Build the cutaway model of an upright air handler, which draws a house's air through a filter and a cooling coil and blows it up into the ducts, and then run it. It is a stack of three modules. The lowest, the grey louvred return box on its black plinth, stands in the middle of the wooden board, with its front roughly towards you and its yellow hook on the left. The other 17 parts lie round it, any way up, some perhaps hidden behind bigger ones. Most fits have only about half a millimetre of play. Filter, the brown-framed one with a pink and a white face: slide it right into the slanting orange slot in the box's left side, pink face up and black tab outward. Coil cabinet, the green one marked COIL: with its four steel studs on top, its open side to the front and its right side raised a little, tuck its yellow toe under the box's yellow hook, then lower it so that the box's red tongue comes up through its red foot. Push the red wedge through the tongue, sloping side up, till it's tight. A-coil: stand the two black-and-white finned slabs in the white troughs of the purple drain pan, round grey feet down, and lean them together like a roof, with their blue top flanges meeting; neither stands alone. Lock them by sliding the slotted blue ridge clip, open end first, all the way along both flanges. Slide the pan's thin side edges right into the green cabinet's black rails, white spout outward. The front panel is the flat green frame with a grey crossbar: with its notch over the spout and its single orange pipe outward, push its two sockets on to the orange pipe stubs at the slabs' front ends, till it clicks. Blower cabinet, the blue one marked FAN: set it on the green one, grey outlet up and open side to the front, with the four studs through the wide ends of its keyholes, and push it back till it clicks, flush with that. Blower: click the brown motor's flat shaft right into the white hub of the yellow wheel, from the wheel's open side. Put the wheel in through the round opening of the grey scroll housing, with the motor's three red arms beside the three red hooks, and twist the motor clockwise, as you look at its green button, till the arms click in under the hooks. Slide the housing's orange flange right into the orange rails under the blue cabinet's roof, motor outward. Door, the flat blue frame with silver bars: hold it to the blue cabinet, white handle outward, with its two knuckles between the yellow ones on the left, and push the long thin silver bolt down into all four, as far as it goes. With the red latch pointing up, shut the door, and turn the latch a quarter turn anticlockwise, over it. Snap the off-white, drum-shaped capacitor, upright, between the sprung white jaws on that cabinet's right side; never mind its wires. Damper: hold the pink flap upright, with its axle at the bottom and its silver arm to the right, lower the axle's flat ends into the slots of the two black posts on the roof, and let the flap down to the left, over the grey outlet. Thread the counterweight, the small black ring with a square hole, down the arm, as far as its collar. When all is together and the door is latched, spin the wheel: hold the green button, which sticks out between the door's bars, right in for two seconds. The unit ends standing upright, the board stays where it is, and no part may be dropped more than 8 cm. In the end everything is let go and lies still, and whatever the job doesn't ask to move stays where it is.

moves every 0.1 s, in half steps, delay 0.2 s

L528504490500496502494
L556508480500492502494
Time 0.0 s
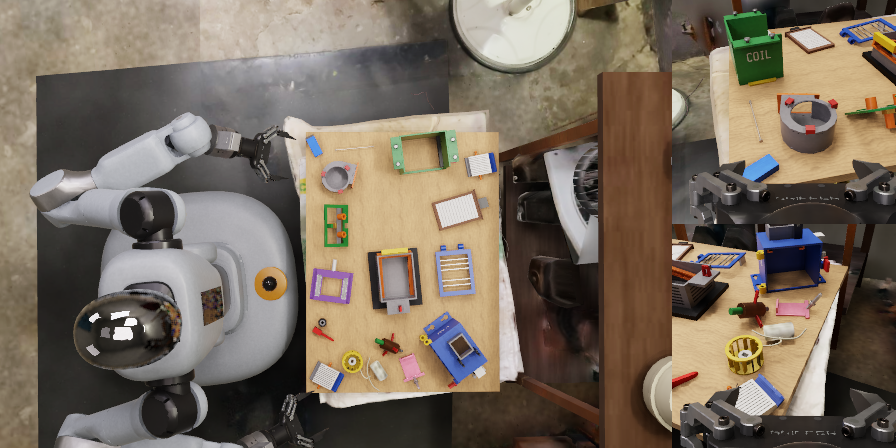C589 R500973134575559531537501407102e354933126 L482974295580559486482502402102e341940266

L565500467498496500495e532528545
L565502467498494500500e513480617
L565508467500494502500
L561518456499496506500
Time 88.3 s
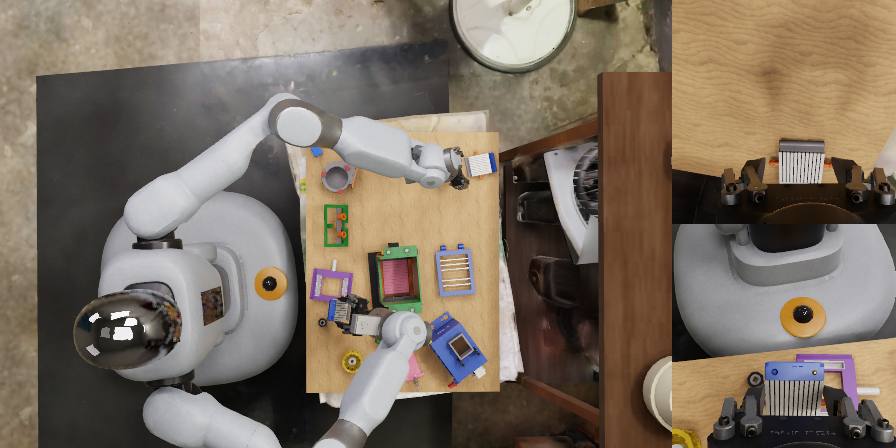C589 R507967198453588506513500599054e499858128 L595983292545589506479504598065e480881309

L511502508505504497500
L508502503
L502502502
hold
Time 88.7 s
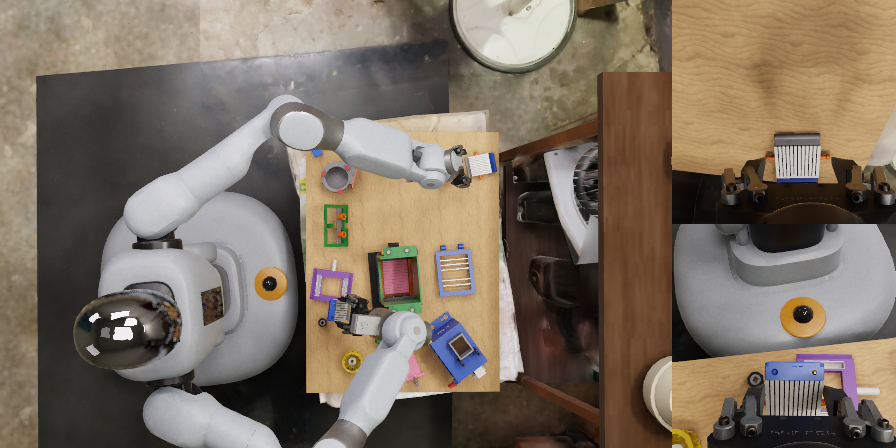C589 R507967198453588506513500599054e499858128 L597983293547588508482500598065e481881307

hold
L508518501
L514530502
L514534504
L511528506500498500500
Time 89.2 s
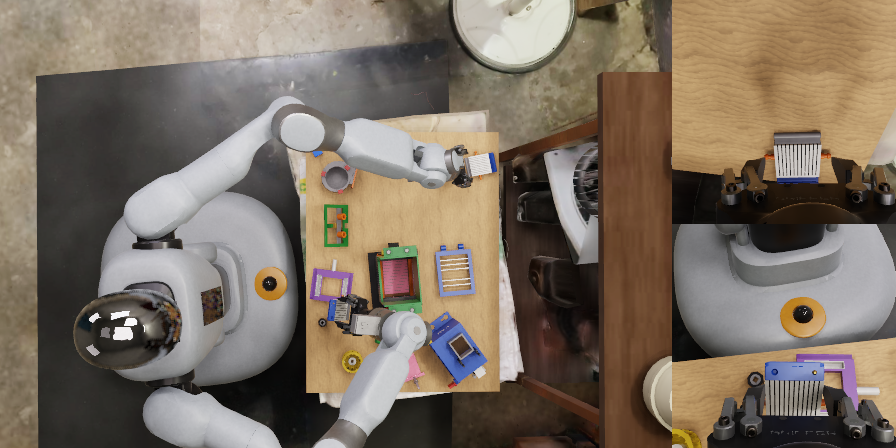C589 R507967198453588506513500599054e499858128 L598985293547588508482500598065e482882306

L508518503
L506514503
L508512503e511500483
L506514503e511500481
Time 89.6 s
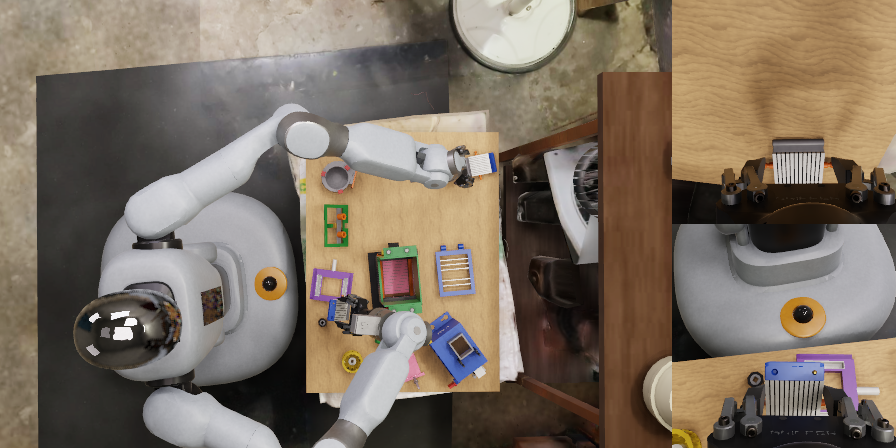C589 R507967198453588506513500599054e499858128 L600989293547588508482500598065e484885303

L505510507
L507508505
L506512503
L504512501
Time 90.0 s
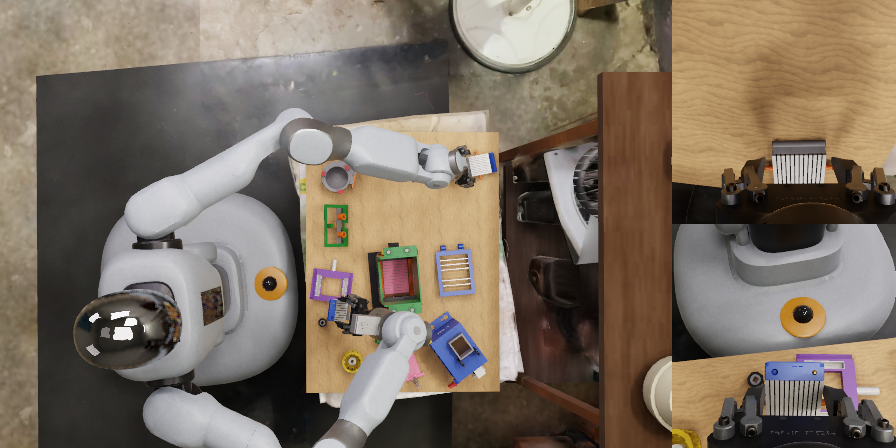C589 R507967198453588506513500599054e499858128 L601991294547588508482500598065e485886301

L502508502500500500460
L500504502500500502460
L498502502500500502460
L498502500500500500460
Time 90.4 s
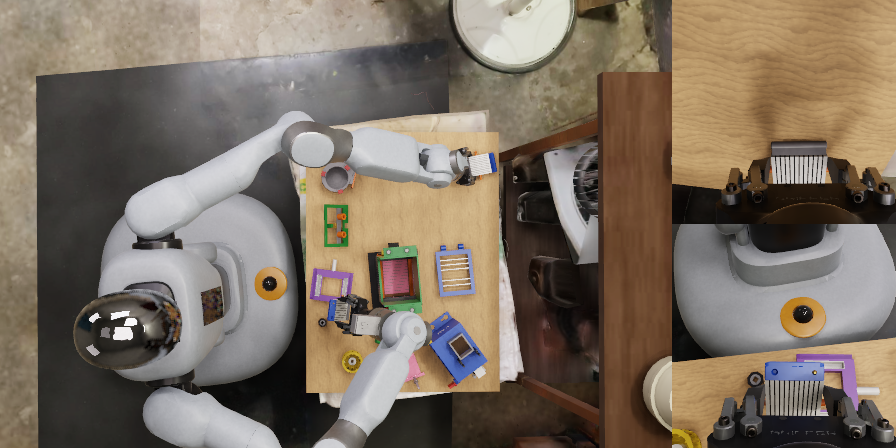C589 R507967198453588506513500599054e499858128 L602993294547588508481501598055e486887299

L498502500500500500460
L498502502500500500460
L498502502
L498502502
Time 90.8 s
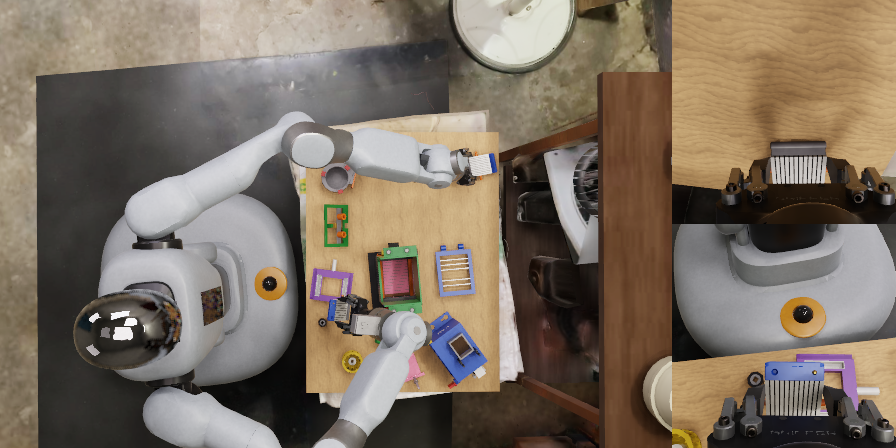C589 R507967198453588506513500599054e499858128 L602993293547588508482501598054e486887300

L498502502
L498502502
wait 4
L496474501
L492446499500498500490
L472448484500490498490
L450468466498486498490
L434486452498488502490
L436488454498486502490
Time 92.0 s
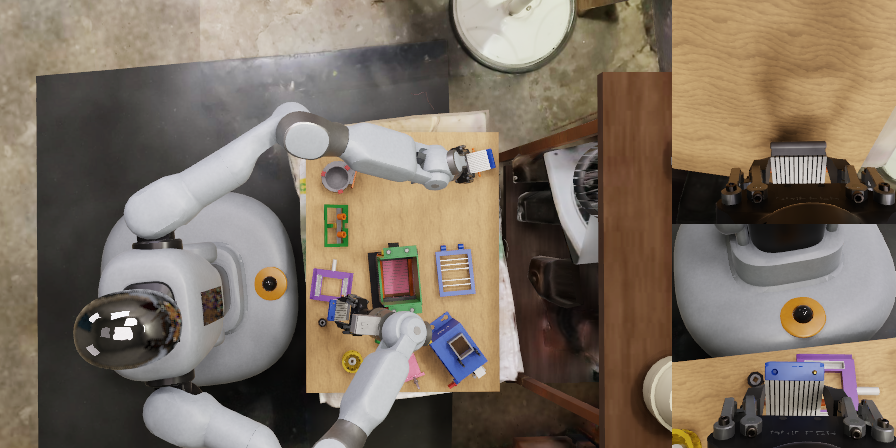C589 R507967198453588506513500599054e499858128 L597986294547588512475499597054e483881304

L438490457498486500490
L435494458498486500490
L462496470498492500490
L464494470498492498490e487504516
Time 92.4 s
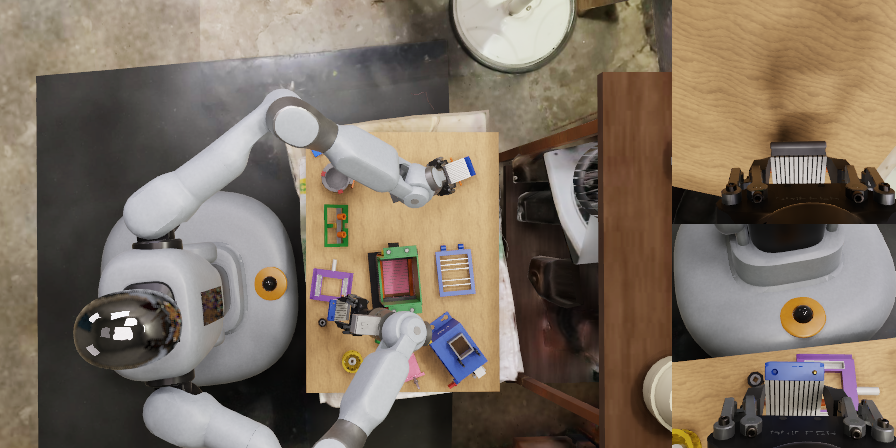C589 R507967198453588506513500599054e499858128 L583985288544588518464499593054e478877310

L449492474498484498490e485506520
L433498458498486500490
L460498468498494500490
L460496470498492500490
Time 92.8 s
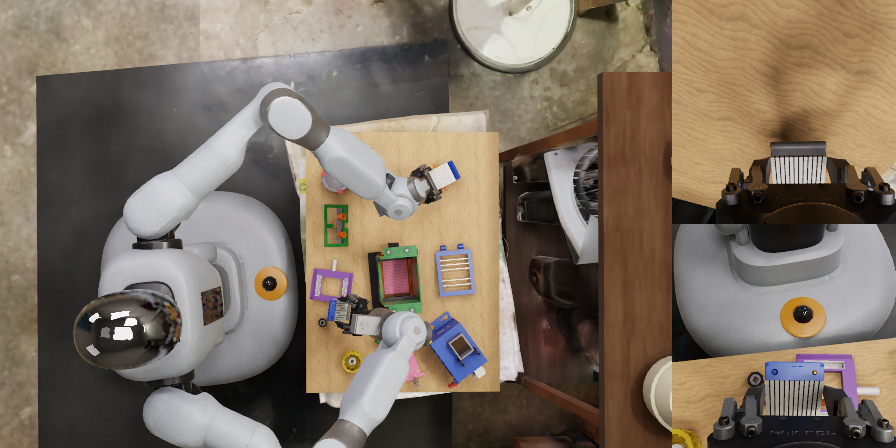C589 R507967198453588506513500599054e499858128 L573984283542588522455500589054e476877314

L449492474498484498490
L437494460498484500490
L461494474498492500490
L463494474498492500490e495512505
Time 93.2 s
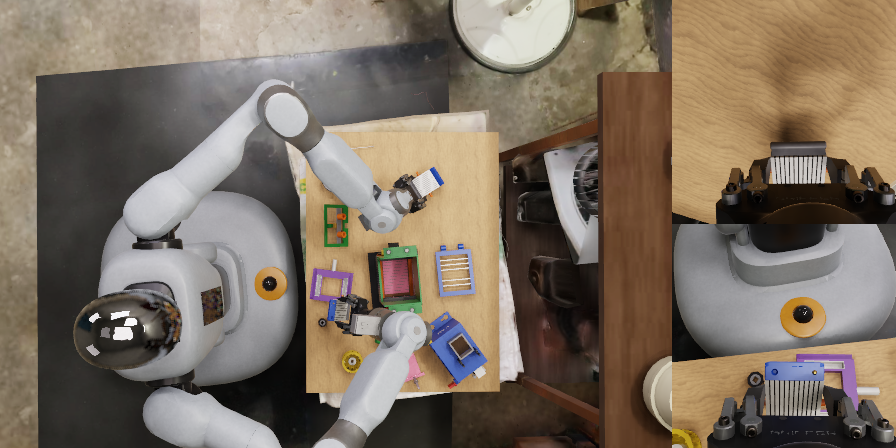C589 R507967198453588506513500599054e499858128 L562985278540588526446500584054e474877315

L449492474500484498490e497514506
L435498458498486500490
L462498470498494500490
L462496472498492500490
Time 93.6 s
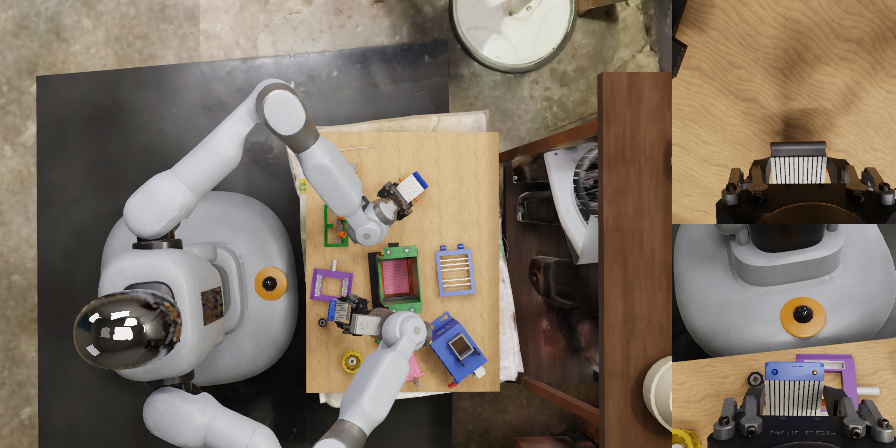C589 R507967198453588506513500599054e499858128 L552984274537588530438500579054e474878316

L447496472500484500490
L435498460498486500490
L462498470498492500490
L462502472500492500490e515484482
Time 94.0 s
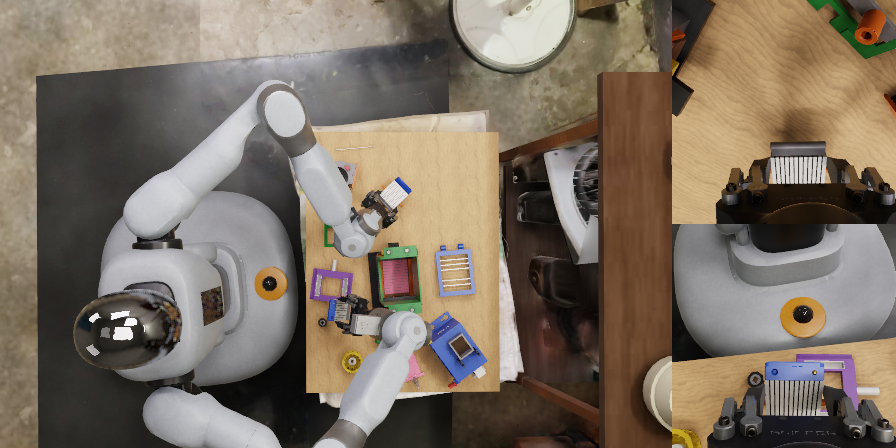C589 R507967198453588506513500599054e499858128 L542984270534588533431500572054e474879315

L455504473500488500490e518482476
L451504473500490500490
L466502483500492500490
L482514485
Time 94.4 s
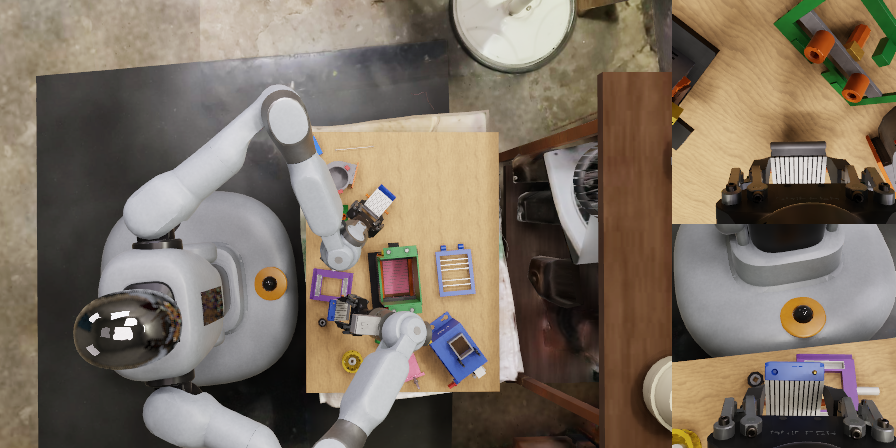C589 R507967198453588506513500599054e499858128 L532985264531588535425500566054e477877312

L493524491
L497524495e510498485
L500518498e510494485
L504512501500498498490
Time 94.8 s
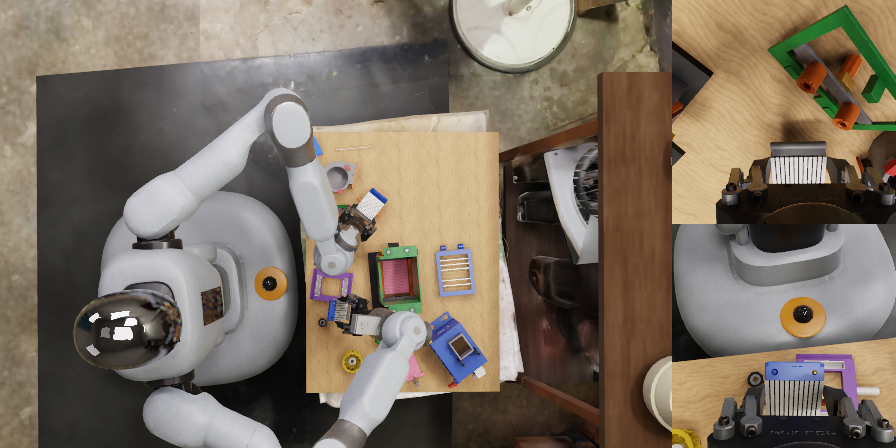C589 R507967198453588506513500599054e499858128 L528988262530589535424500565054e478878311

L504510499
L503508496
L503508496
L505508497
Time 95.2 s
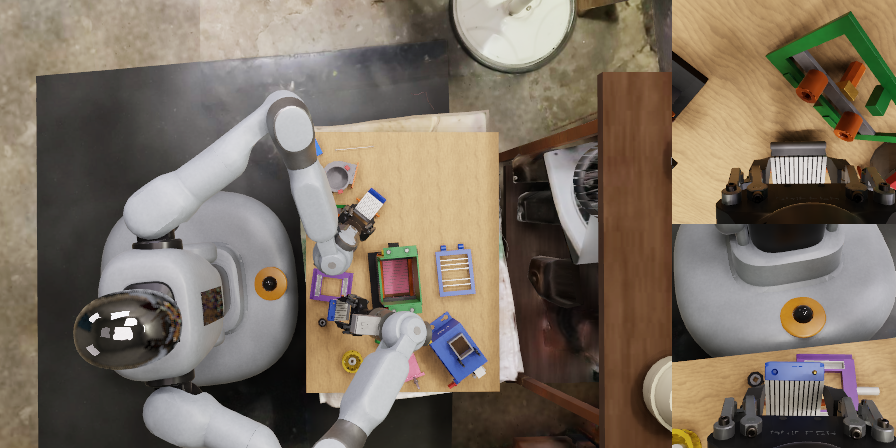C589 R507967198453588506513500599054e499858128 L528991263530589536423500564054e479878309

L504510499e508498489
L504508499e508496489
L504502501
L504500499
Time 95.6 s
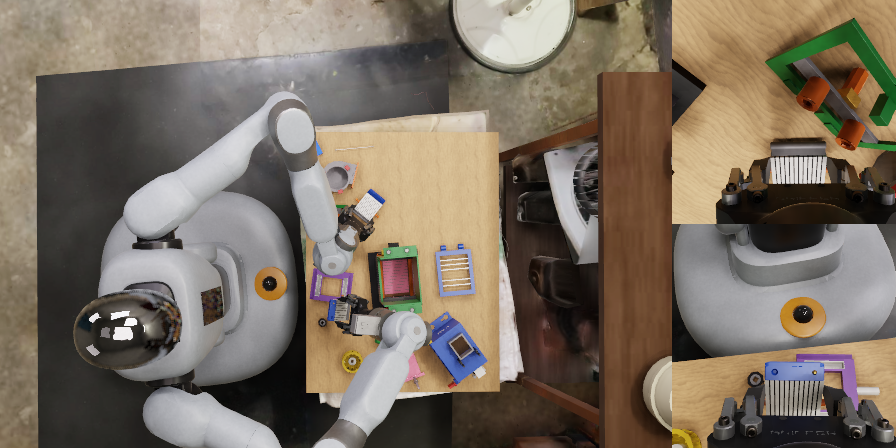C589 R507967198453588506513500599054e499858128 L527993262530589535423500564054e480879309

L504500499
hold
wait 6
R501476480 L500500500500500500514
R500454462 L500500500500500500513
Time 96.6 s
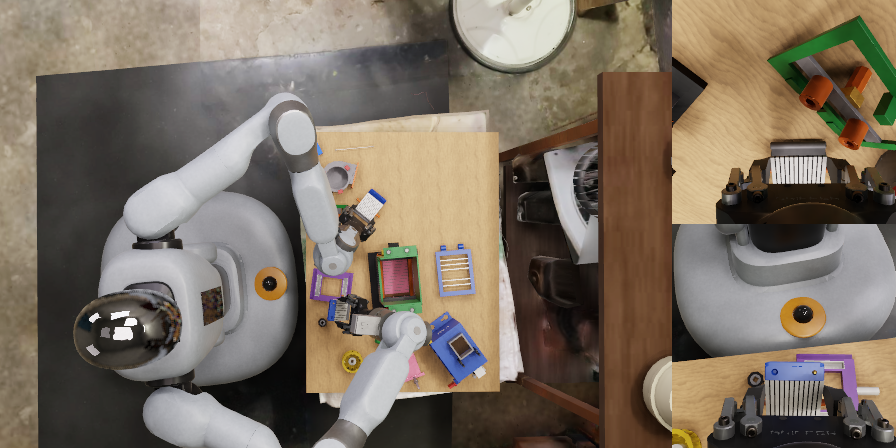C589 R507967198453588506513500599054e499857127 L528993262530588536423500564054e480879308

R503456464 L500500500500500500511
R501456464 L497486495
R498450457 L492474489
R502448458 L492468487
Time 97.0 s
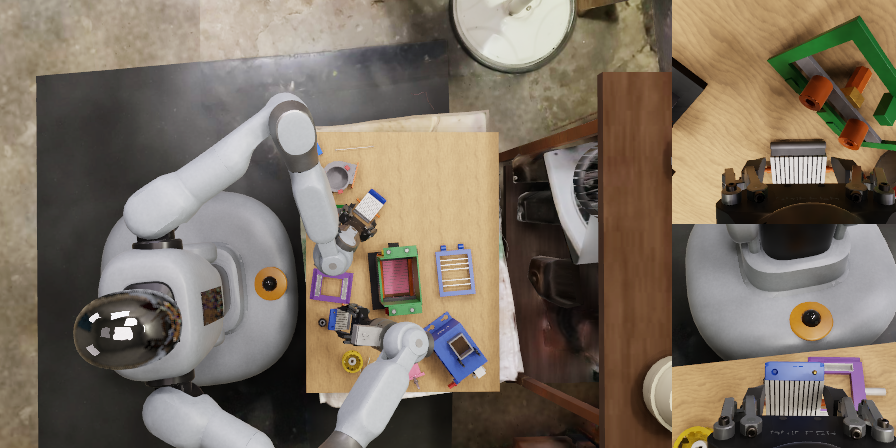C589 R507960192452588506512500599054e496854122 L528993262530588536423500564065e480878308

R502468474 L496478489
R501488490 L501486496486500510500
L500486500475500521500
L513484510471496520500e456494552
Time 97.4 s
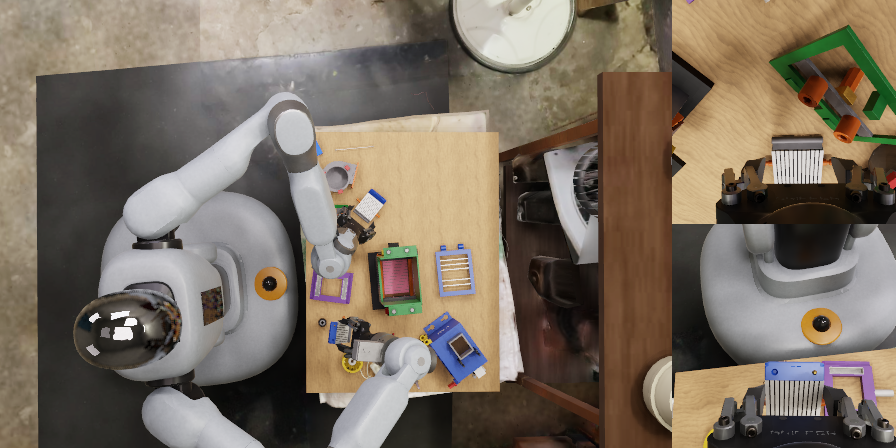C589 R507952186453588506513500599054e491850117 L526989260528590534423500564065e479876309

Re497484508 L515488508473498518500e464496541
Re497482510 L518488513473498518500
L516490513473496520500
L516492514473496520500
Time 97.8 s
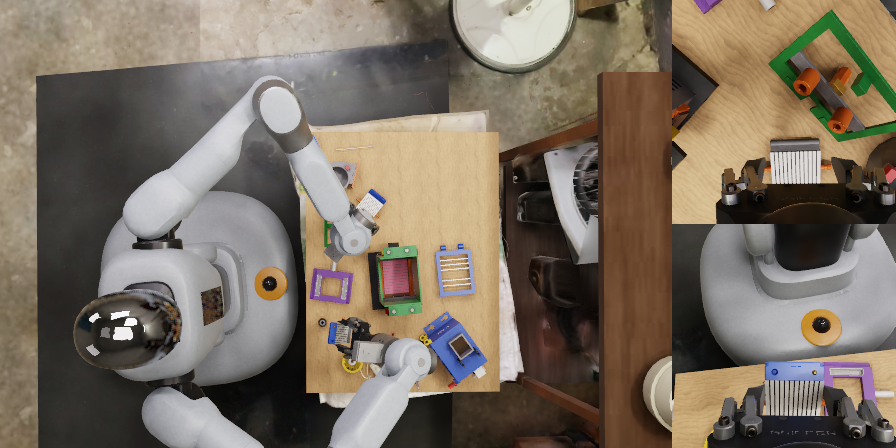C589 R507952186453588506513500599054e491849117 L526987261513598516424500565065e472876318

L514494514473498520500
L514494516475496521500
L514494516475496521500
L514494516473496520500
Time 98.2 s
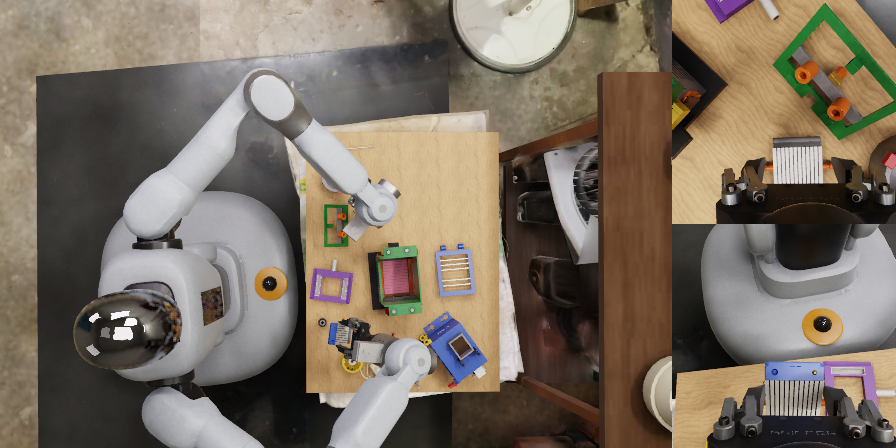C589 R507952185453588506513500599054e491848118 L528986262496600495424500564065e468879322

L514494518473496520500e507508493
L514496518477496519500e514506486
Re497490506 L513498522481498519500
Re497488508 L510500514486498514500
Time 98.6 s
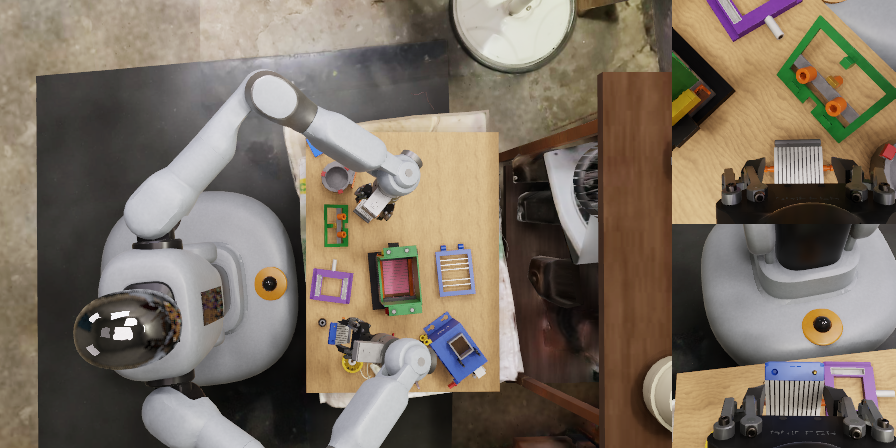C589 R507952185453588506513500599054e491848118 L529984263481595475423501563065e468882322

L512500514484498512500
L509494507478500515500e524514473
L510498512484498512500e524506475
L506504517499498506500
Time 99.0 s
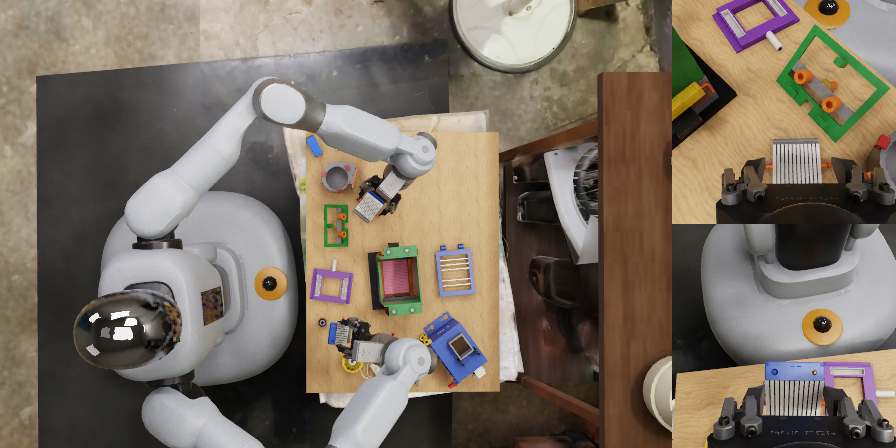C589 R507952185453588506513500599054e491846119 L530983264470587462423501564065e472885319

L501502508
hold
hold
hold
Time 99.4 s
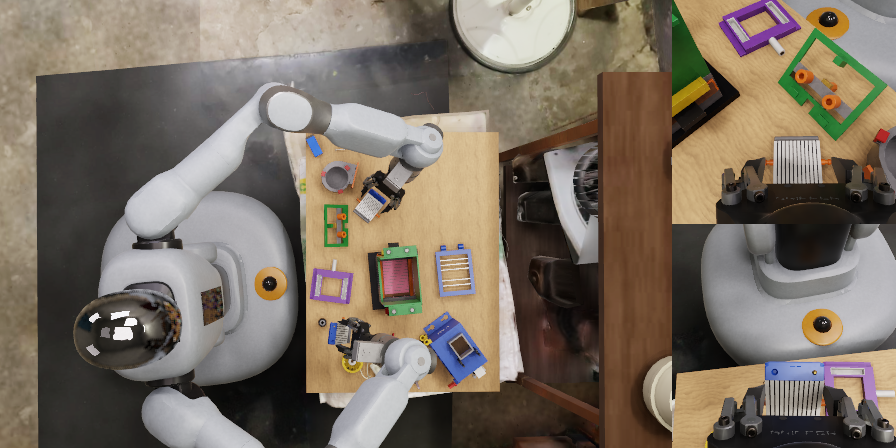C589 R507952185453588506513500599054e491846119 L531983266467585458422500563065e474886316

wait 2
L495516491
L490528486
L484532484
L488526486498500500500
L493516491
L493512495e505490495
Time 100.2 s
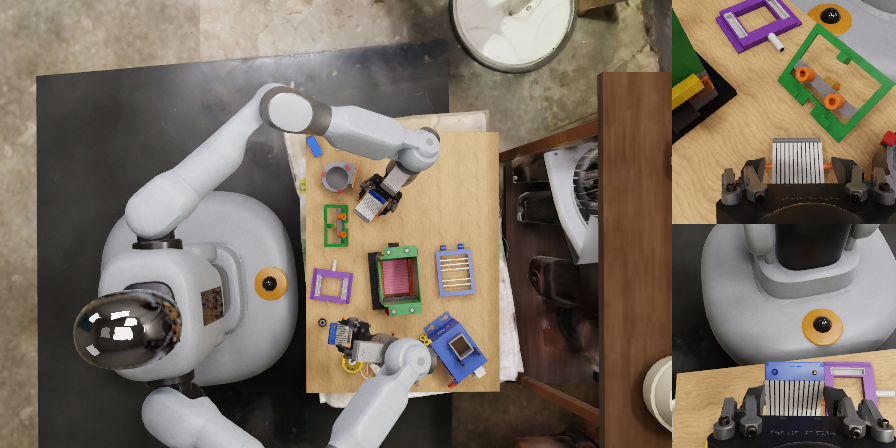C589 R507952185453588506513500599054e491846119 L530988264467585458422501562065e474887316

L495512495e507486493
L492512497
L495510493
L495510493
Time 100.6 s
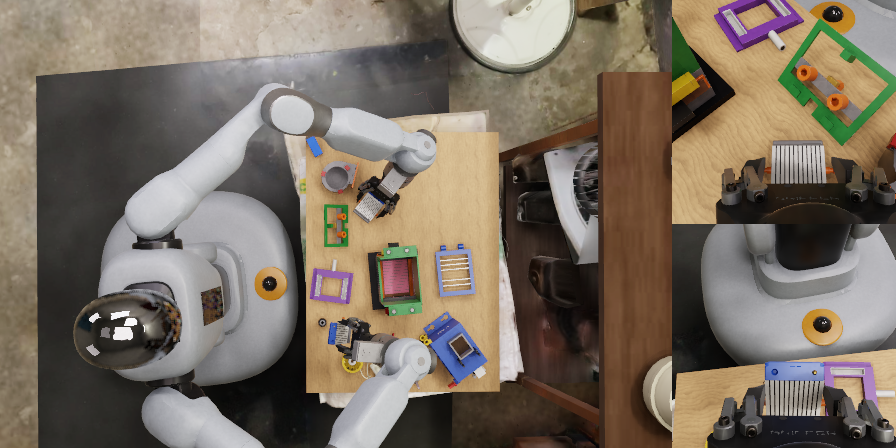C589 R507952185453588506513500599054e491846119 L528990263467585458422501562065e475886315

L495510493
L495510495
L496506497500500500460
L496504497500500500460
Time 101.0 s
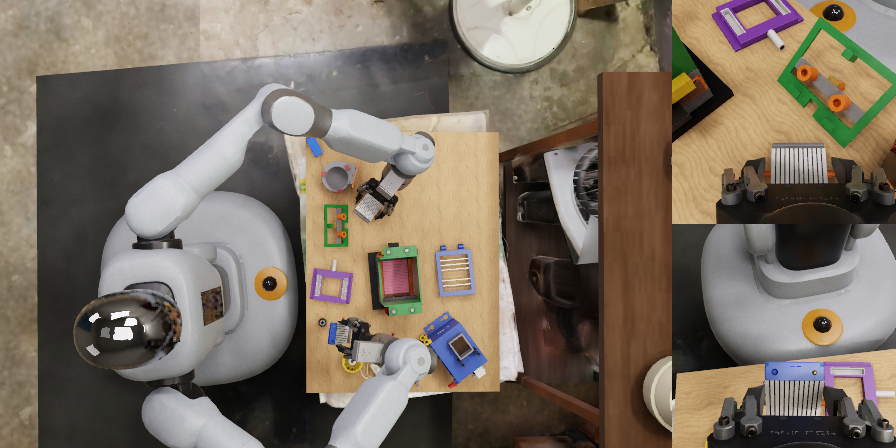C589 R507952185453588506513500599054e491846119 L528992262468585458422501562065e475887315

L498502498500500500460
L498502498500500500460
L498502500500500500460
L498502500500502500460
